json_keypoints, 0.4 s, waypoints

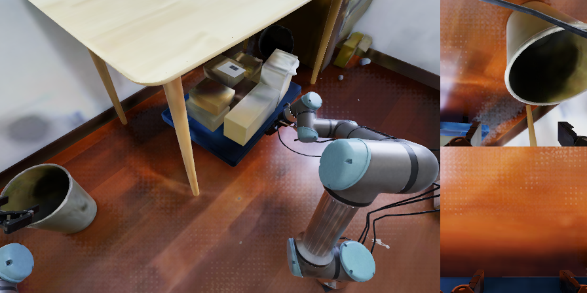R 647 -454 106, 38 21 -90, -49 87 0, 87. L 485 498 389, 62 -32 -72, 57 82 13, 88. Camera 81 54 992, 52 -21 -83, -37 -93 0
{"right": {"points": [602.0, -479.7, 214.4, 673.3, -501.1, 106.1, 621.1, -407.4, 106.4]}, "left": {"points": [410.7, 536.2, 475.3, 515.5, 541.7, 396.1, 454.8, 454.0, 382.5]}}

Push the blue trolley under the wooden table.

{"right": {"points": [653.8, -423.9, 214.8, 723.9, -450.2, 106.9, 678.7, -353.2, 106.9]}, "left": {"points": [410.7, 536.3, 475.4, 515.6, 541.7, 396.3, 454.7, 454.0, 382.7]}}
